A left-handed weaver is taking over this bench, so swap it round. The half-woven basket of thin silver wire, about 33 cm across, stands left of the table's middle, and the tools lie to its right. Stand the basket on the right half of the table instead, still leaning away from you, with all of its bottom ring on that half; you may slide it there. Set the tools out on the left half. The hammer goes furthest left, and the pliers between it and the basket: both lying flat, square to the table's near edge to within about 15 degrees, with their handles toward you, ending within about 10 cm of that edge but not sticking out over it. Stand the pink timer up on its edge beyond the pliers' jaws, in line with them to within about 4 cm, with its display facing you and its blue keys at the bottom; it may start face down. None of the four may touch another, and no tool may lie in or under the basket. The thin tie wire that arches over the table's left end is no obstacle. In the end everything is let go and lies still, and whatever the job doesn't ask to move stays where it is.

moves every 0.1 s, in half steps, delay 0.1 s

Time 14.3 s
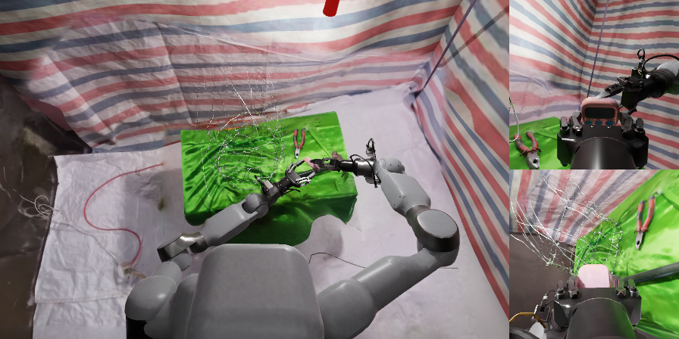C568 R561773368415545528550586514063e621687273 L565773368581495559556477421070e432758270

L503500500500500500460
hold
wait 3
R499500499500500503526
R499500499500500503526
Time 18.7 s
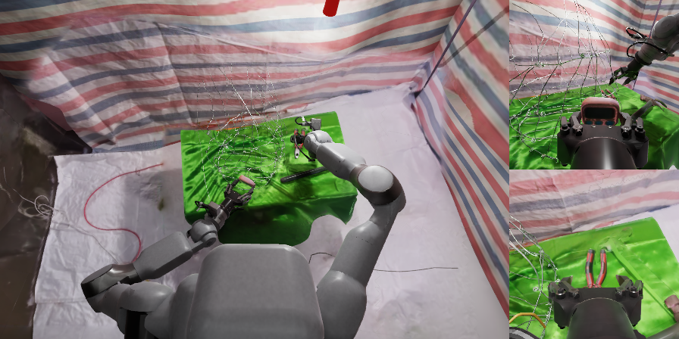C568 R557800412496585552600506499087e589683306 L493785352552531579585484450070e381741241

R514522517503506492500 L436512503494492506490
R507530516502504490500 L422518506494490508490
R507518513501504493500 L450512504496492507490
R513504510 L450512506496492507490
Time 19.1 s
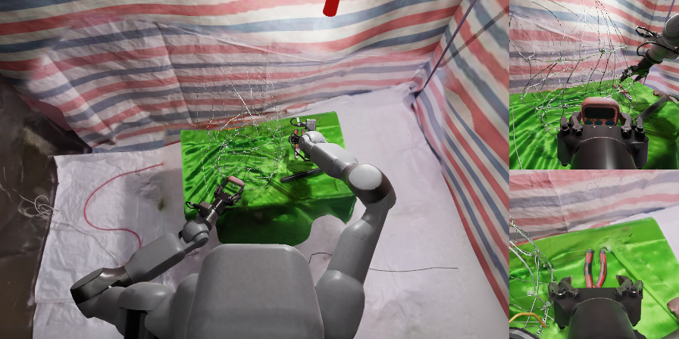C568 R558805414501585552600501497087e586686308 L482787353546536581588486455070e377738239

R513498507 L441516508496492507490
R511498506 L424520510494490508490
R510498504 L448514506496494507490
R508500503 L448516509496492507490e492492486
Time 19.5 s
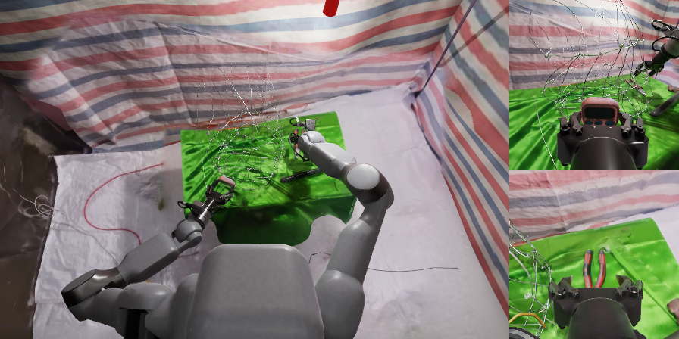C568 R558805415502585553600500496087e585686308 L470790354540541582591489461070e374734237

R506500503 L438520513494490508490e493492484
R506500503 L423524516493488510490
R507500501 L446516511496492507490
R504500501 L449518511497494506490
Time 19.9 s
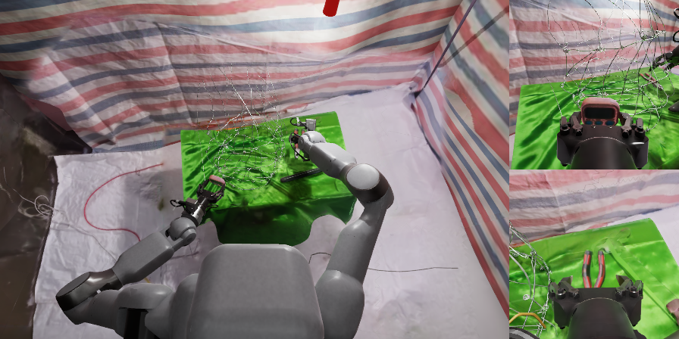C568 R559805415502585553600500496087e585686308 L459794356532546583594493467070e372732235

R504500501 L440524513494492506490
R504500501 L423528519493488510490
R504500501 L447518515496492507490
R504500501 L453520515497494506490
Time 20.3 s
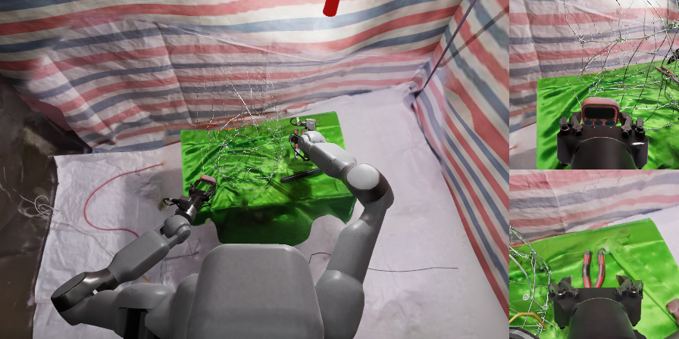C568 R559805415502585553600500496087e585686308 L449798358526551582596495472070e371730235

R504500501 L447526518497492506490
L443528516496492507490
L457520514497494506490
L472518511e506510494
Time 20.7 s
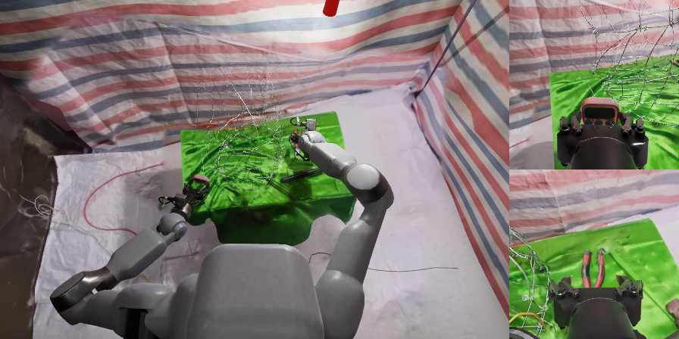C568 R559805415502585553600500496087e585686308 L439804361520554582597499477070e371730235

L480522508500496503490e509514494
L483526503
L487522501
L492516500499500501490
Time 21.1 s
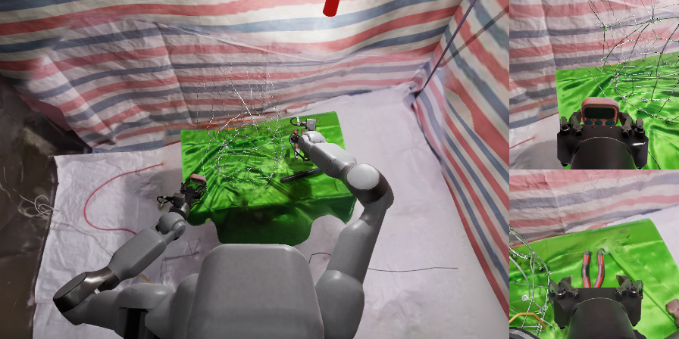C568 R559805415502585553600500496087e585686308 L436807362518554582598500479070e372731235

L496516499
L499516499
L499516501
L499514501
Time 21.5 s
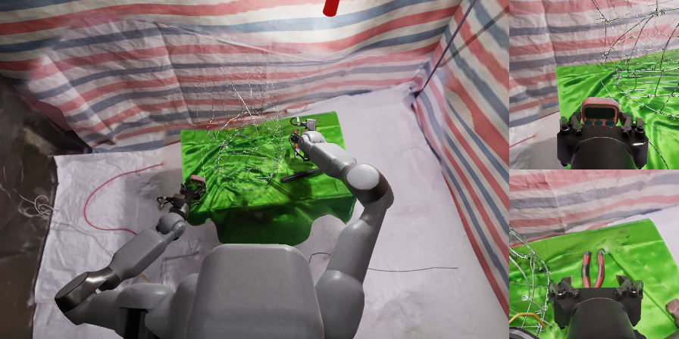C568 R559805415502585553600500496087e585686308 L435811362518555582598500479070e372732235

L500508500500500500518
L500504500500500500518
L500500500500500500516
L500500500500500500505
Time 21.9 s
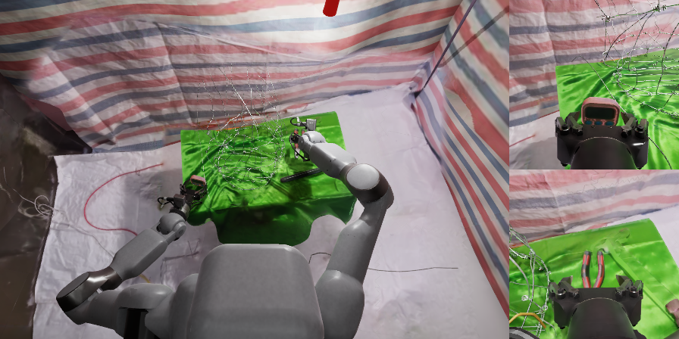C568 R559805415502585553600500496087e585687308 L435811362518554582598500479084e373733235

hold
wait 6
R501516507
R503534511
R501546513
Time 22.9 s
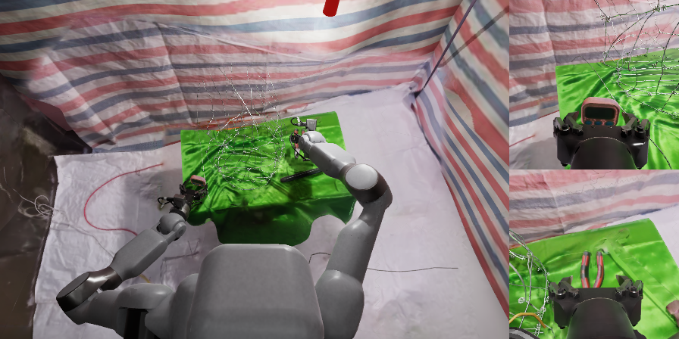C568 R560808416502585553600500495087e583689309 L435811362518554582598500479086e373733235

R503544514
R504536513
R504528510
R503520509
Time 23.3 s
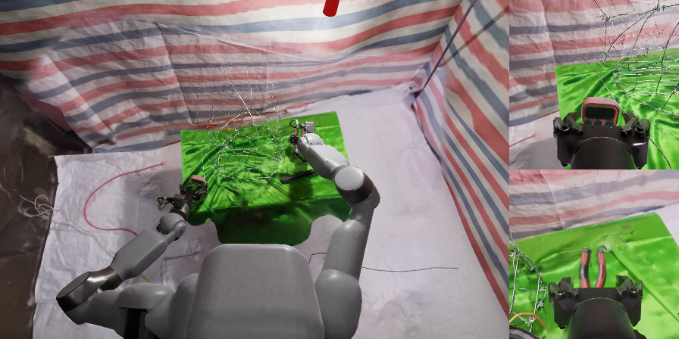C568 R560815419502585553600500495087e578695310 L435811362518554582598500479086e373733235

R501516507
R500508503500502500460
R500504500500502500460
R496500501500500500460
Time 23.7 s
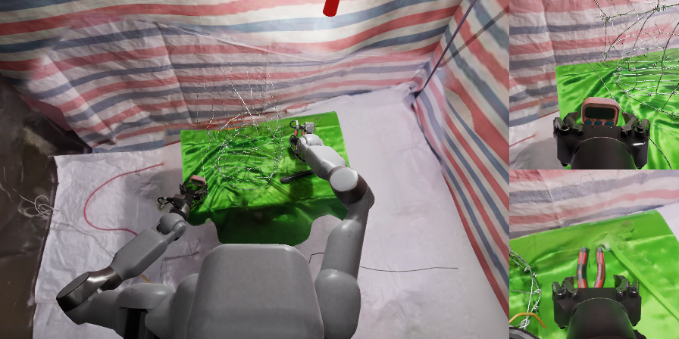C568 R561818420503585553600500494061e576698310 L435811362518554582598500479086e373733235

R494500500500498500460
R494500500500498500460
R494500500500500500460
R496482499
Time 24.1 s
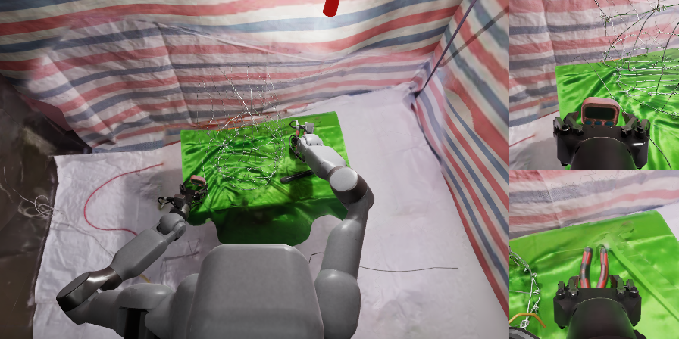C568 R561818420503584553600500494061e577697310 L435811362518554582598500479086e373733235

R496466499
R494446494500492503490
R494434489500484503490e554452484
R497454486500484500490e545466484
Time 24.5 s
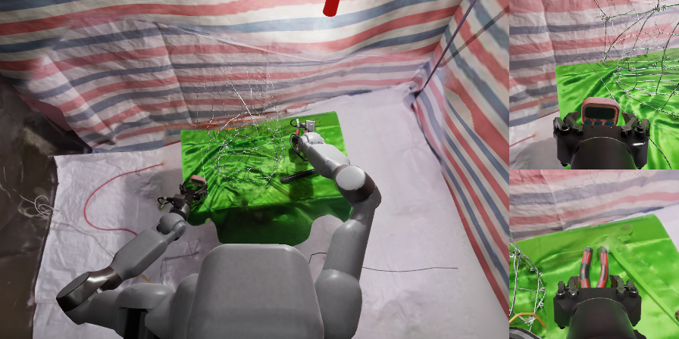C568 R561811418502585553600499498061e580693309 L435811362518554582598500479086e373733235

R489478486500488503490
R482488487500488503490
R494488489500488500490
R500486492500490500490
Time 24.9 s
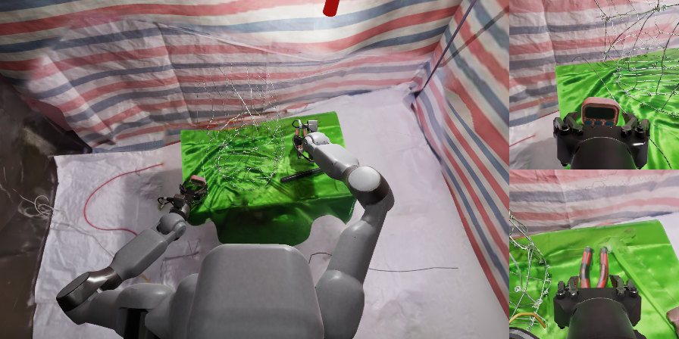C568 R560807414496585553600500507061e587688307 L435811362518554582598500479086e373733235

R497488497
R494492500
R496494501
R496494501
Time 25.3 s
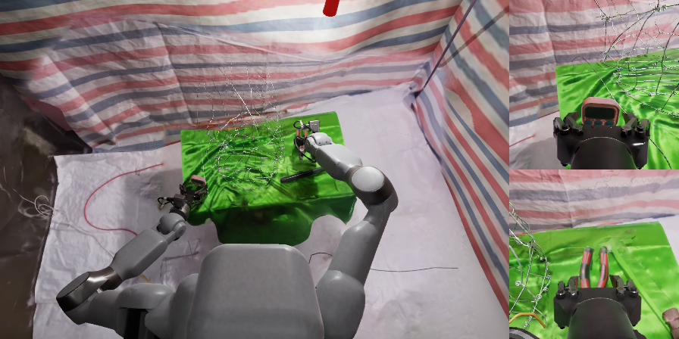C568 R560807414495585552600500509061e588687306 L435811362518554582598500479086e373733235

R497494503
R497494503
R497496503
R499496501
R499496501
R497496503
R497496503
R497496503
R497496503
R497496503
R499496501
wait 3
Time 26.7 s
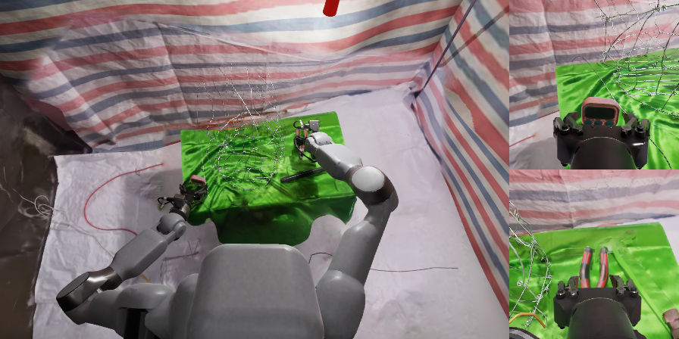C568 R560806414495585552600500510061e589686306 L435811362518554582598500479086e372732234

hold
R499490490500492500490 L497486489
R500482480500484500490 L496470479
R505486468500476500490 L509454466503498500500
R502494459500470500490 L522444462506496500500
R500500466500476500490 L527458468
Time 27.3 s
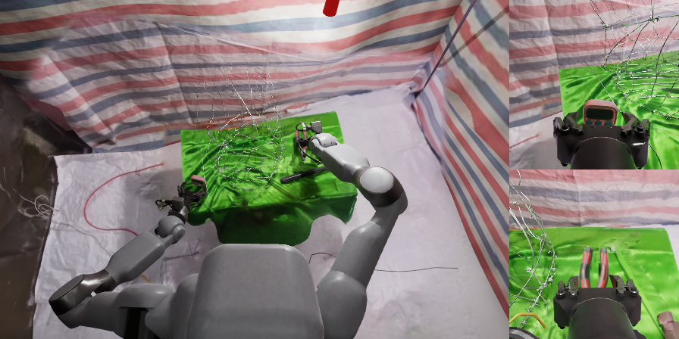C568 R560803408486585551596500526061e593682303 L436804357516553583598501481086e371730232

R499500470500480500490 L543474481509498497500
R496498467501476501490 L558480488514494497500
R499498462500474500490 L577490481511494494500
R503500460500476500490 L577492478511492494500
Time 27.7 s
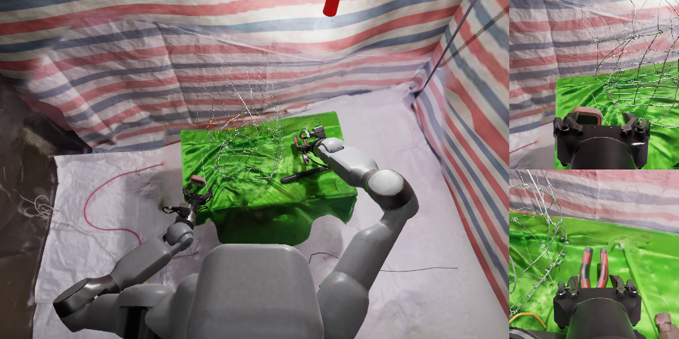C568 R560803401478585548591499542061e598680300 L446799354513546588599501484086e375735230

R498500460499474501490e526496481 L574488481516490496500e561566480
R498500460499474501490 L577492478514492495500e565566478
R496500456499474501490 L572496480514490495500
R492500449500470500490 L570496482517488497500
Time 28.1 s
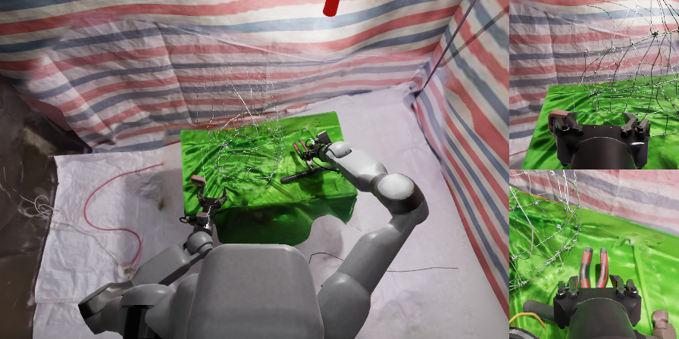C568 R560803394470585543582500557061e602678297 L459795352509535593600501491086e385745227

R495502458500476500490 L561502482513490499500
R495504449499474501490 L542512503507494499500
R491502436499466501490 L528514526506496500500
R492502426499462501490 L514506523
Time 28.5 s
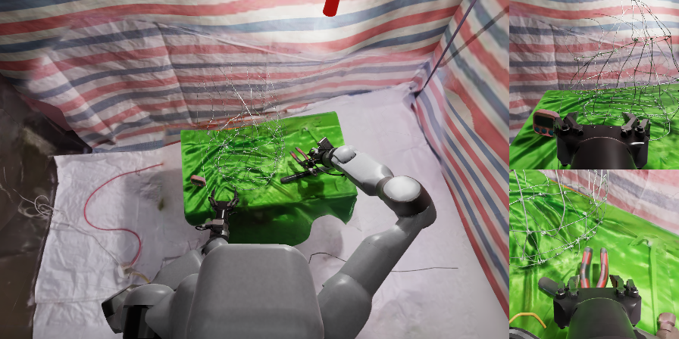C568 R559803384461585536568500573061e605676294 L469795351503527596600500497086e396754227

R491504425499462501490e524498476 L506502509
R492502455499478501490e517504483
R485502459500478503490
R475502443500466503490
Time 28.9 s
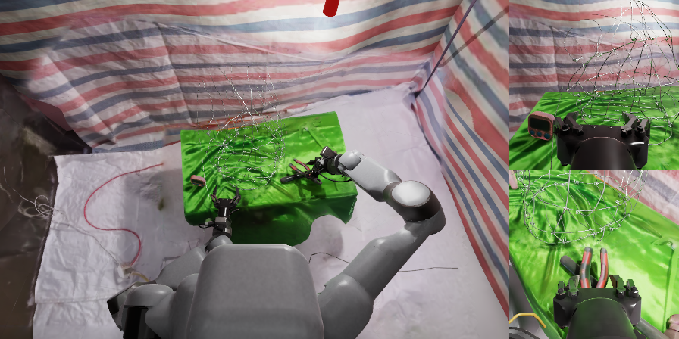C568 R558803372454585526550501587061e608675291 L471796353503526597600500497086e398756228

R475504432499462501490
R477506436499462499490
R467506443499462501490
R458506449499460501490e493510507
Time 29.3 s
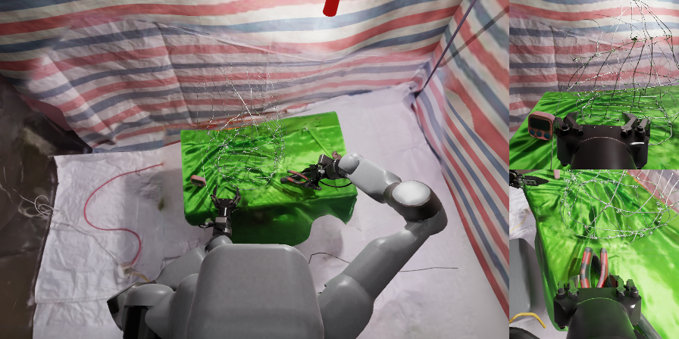C568 R552804358448585510521501598061e607674292 L471796353502526597600500497086e399756228

R455510457500460500490e487514515
R448508467500462503490
R442510475501462501490
R444512482501462501490
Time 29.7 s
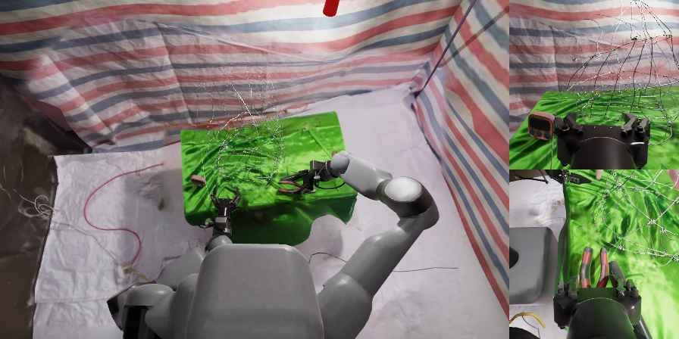C568 R543806350447585495493501600061e603676296 L471796353502526597600500497086e399756228

R444518485501464501490
R452522494501470501490
R465518495500480500490
R477520500500488500490
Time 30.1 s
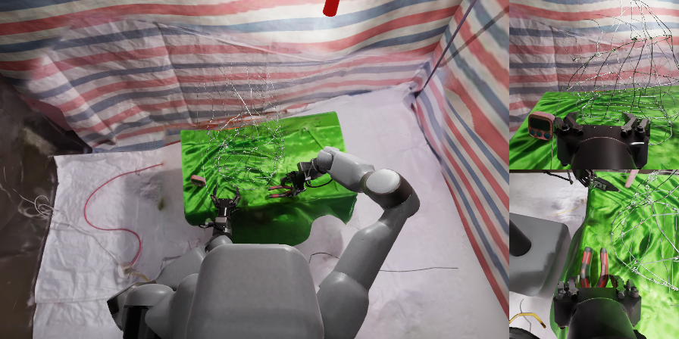C568 R534809348449585485472500596061e595679302 L471796353502526597600500497086e399756228

R486522500500492500490e489528508
R490524498500494500490e491528506
R489520500501496501490
R492514500
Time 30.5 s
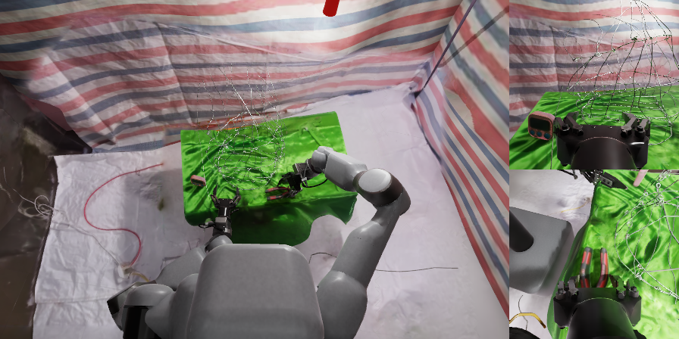C568 R531814347450585482466500594061e592683304 L471796353502526597600500497086e399756228

R493512501
R496514501
R496516501
R496516499499498501490
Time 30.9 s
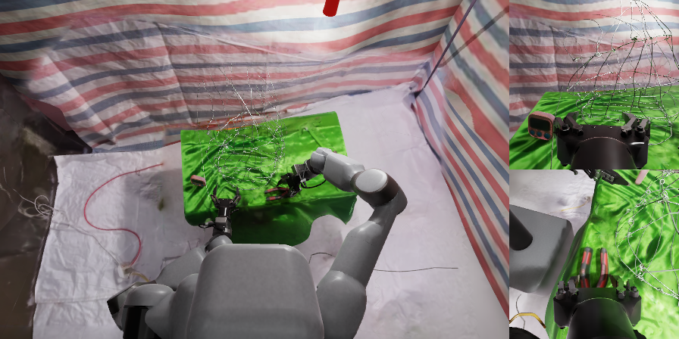C568 R531816347450585482466500594061e591685305 L471796353502526597600500497086e399756228

R496508501500498500515
R497504503500500500515
R497500500500500500513
hold
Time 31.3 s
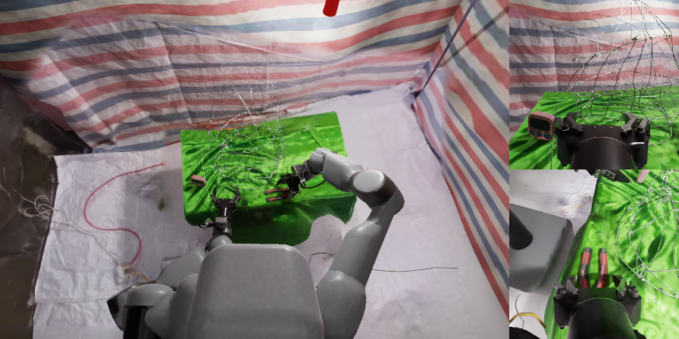C568 R531817348450585482465500594074e590686305 L471796353502526597600500497086e399756228

hold
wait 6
R506484503
R514466506
R527452513506504492500
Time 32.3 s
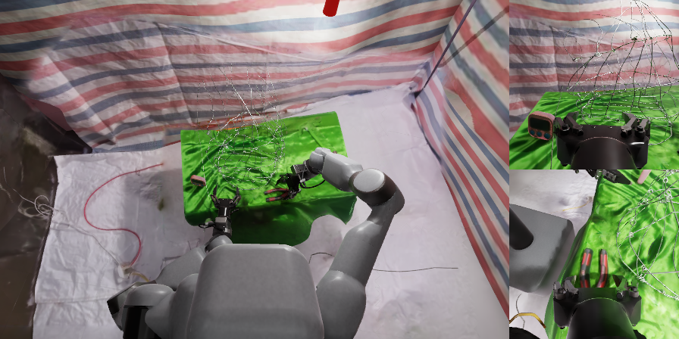C568 R531814348450585481465500594075e591683304 L471796353502526597600500497086e399756228

R534450517512506483500
R531460512514506478493
R532472510516506473493
R534482506516506470487
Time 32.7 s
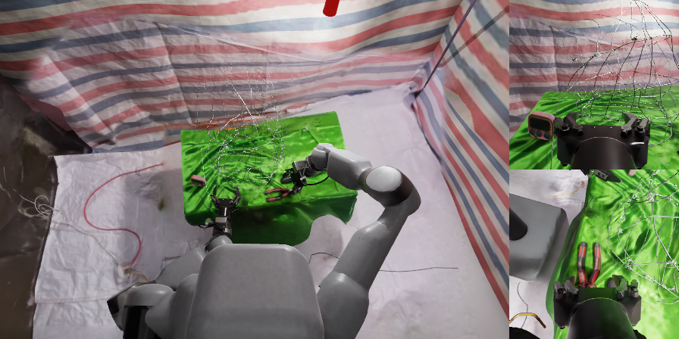C568 R538807352464593493470496595070e595672302 L471796353502526597600500497086e399756228

R535484510517508469491e509462489
R541488513516508470487e507470490
R541486516517508472491
R553488523517508472487
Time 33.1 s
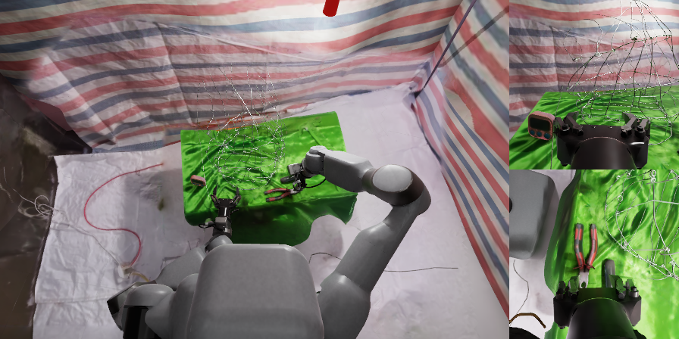C568 R548804356486599508475489596055e596665300 L471796353502526597600500497086e399756228

R561490522514506475491
R549494519510504482494
R551494520512504483500
R561494525514506480500e504498496
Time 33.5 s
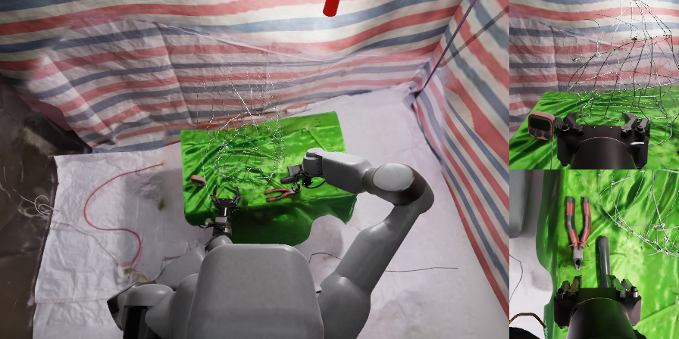C568 R558803361502599517477484596047e595662300 L471796353502526597600500497086e399756228

R563496522512506480500e504500496
R562496523513506476500
R569494528517506472500
R538498513510502482500
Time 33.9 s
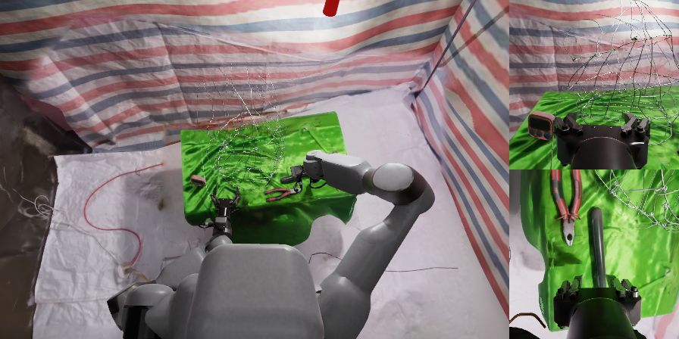C568 R572801367520594528478477595047e594661301 L471796353502526597600500497086e399756228

R537500509509502480500
R549498519514502472500
R555500519517502469500e444496532
R552502516516502470500e382470554
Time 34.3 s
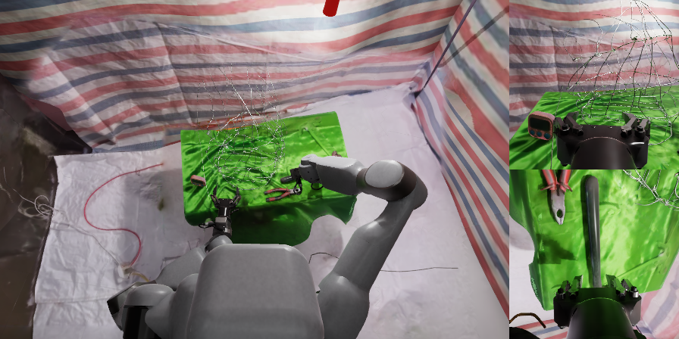C568 R580801371536586536475471593047e587661305 L471796353502526597600500497086e399756228

R537498509509500480500
R535492516509500480500
R539498517510504482500e415502527
R531500517510500482500
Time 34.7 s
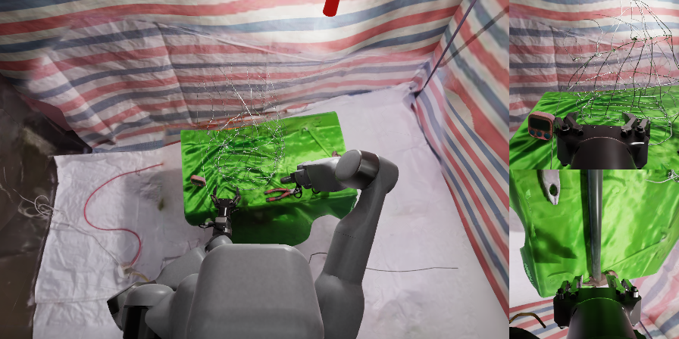C568 R586800372547578541473469591047e572658311 L471796353502526597600500497086e399756228

R525500512506500489500
R520506506501502493500
R515506510503502494500e469512508
R514508511e467514510
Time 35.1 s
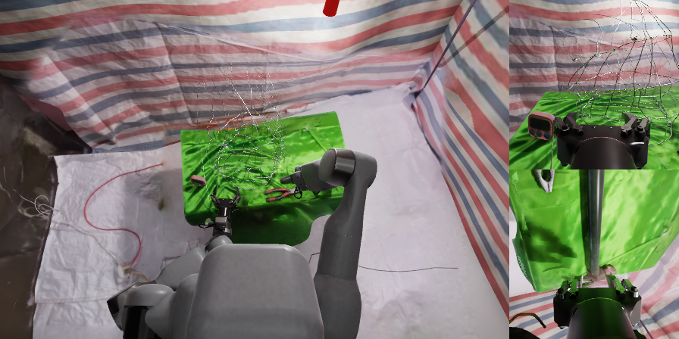C568 R590801375553573544471467590047e561661314 L471796353502526597600500497086e399756228

R513508510503500497500
R514508511504500496500
R514510509
R511506506e482510504
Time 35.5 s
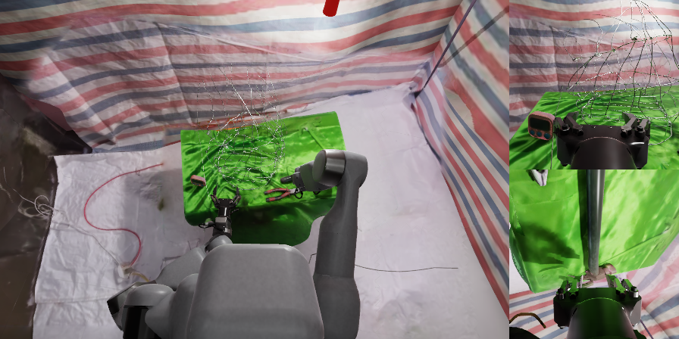C568 R592804376554571545470467589047e558663315 L471796353502526597600500497086e399756228

R506500506e482502504
R501498504
R503498503
R503498503
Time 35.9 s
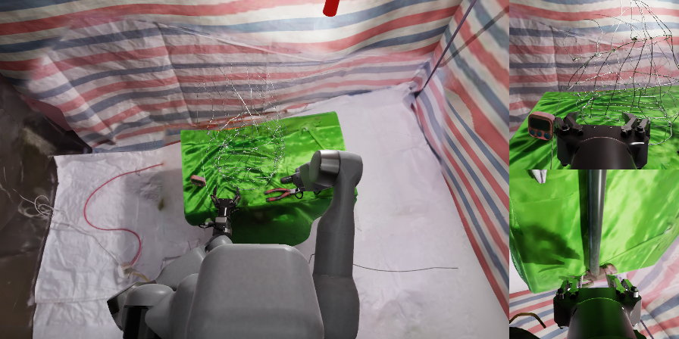C568 R592804376554571545470466589047e556664316 L471796353502526597600500497086e399756229

R503498503
R503498503
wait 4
R506512506 L500504514
R511524511 L500508528
R515534513 L498512544
R515538516500498497500 L497512554
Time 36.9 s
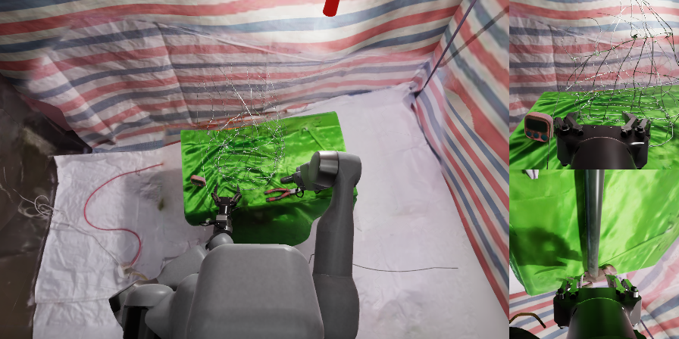C568 R594806378554571545470466589047e556667316 L471797356503526596600500497086e400756231

R515532516 L495510552
R511528511 L495510547
R508520511 L497510537
R506520509 L498506533
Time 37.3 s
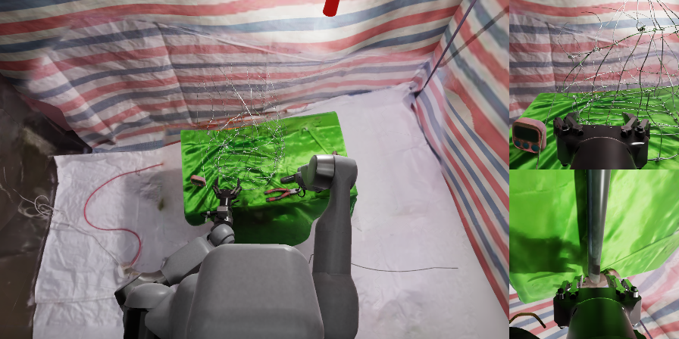C568 R597812381555570546469466589047e556674317 L471800366503526596600501497086e403758236

R506516506 L498504527
R504514504e513514499 L497502523
R503508503500500500460e513508499 L496502513500500500460
R501504499500502500460 L497500506500500500460
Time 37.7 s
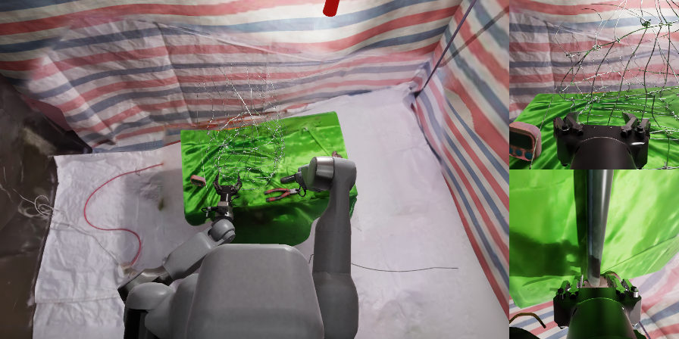C568 R598814383555570546468466589041e557677317 L471801370503526596600501497081e405759239

R497504497499500501465 L497500503500500500460e504504493
R499504496499500501466 L496500501500500500460e504504493
R499504496500500500466 L497500500501498499460
R499504496500500500466 L497500500501498499460
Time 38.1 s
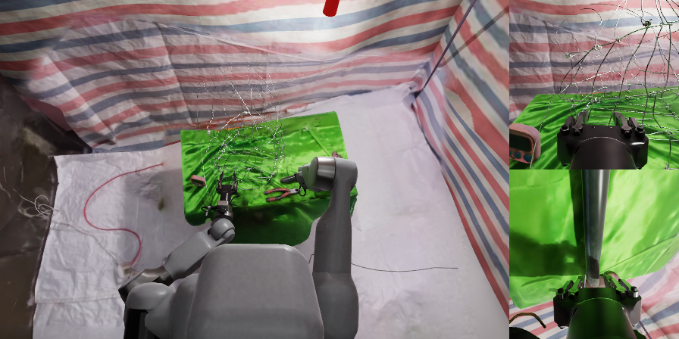C568 R598815383555570546469466589035e557677317 L471801371503526597600501497047e405759238

R499502499 L497500500500500500460
R497486497
R499470496
R504446493500498503490
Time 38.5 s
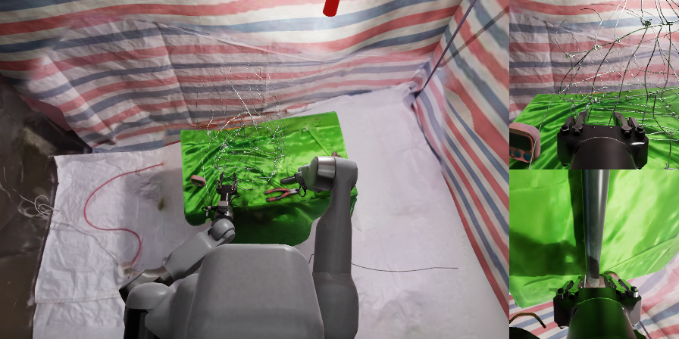C568 R597813381554571545469467589035e558673317 L471801371503526597600501497047e406759238

R510426493
R513442493
R517462472500492503490
R526468452501488507490
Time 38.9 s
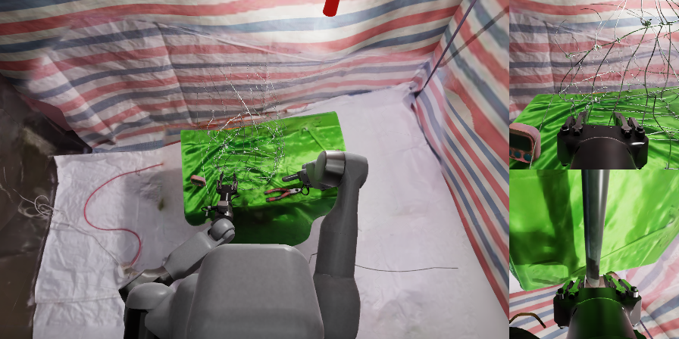C568 R597803379550572547467466588035e561663315 L471801371503526597600501497047e405759238

R537466441500490506490
R522480462499494504490
R510484473499494501490e524478488
R512482478501494499490
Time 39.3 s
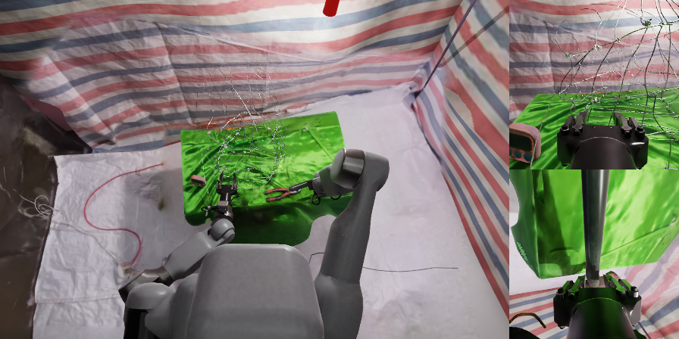C568 R603799370546575548464466587035e568656311 L471801371503526597600501497047e405759238

R519482473
R514486478501496496490
R507486487
R507488490501496496490
